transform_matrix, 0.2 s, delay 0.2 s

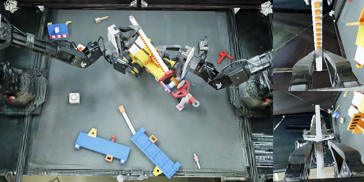R 73 -71 228, 53 84 -6, -6 -2 -100, 31. L 158 3 225, 50 -86 -2, -7 -2 -100, 16. Camera -362 5 993, 35 0 -93, 1 -100 0
right matrix: 0.844 -0.065 0.533 0.073 -0.535 -0.024 0.845 -0.071 -0.042 -0.998 -0.055 0.228; gripper: 0.031
left matrix: -0.861 -0.067 0.504 0.158 -0.504 -0.017 -0.864 0.003 0.066 -0.998 -0.019 0.225; gripper: 0.016

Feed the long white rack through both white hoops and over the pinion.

right matrix: 0.844 -0.068 0.533 0.077 -0.535 -0.012 0.845 -0.059 -0.051 -0.998 -0.047 0.229; gripper: 0.032
left matrix: -0.861 -0.067 0.504 0.158 -0.504 -0.019 -0.863 0.003 0.067 -0.998 -0.017 0.225; gripper: 0.000
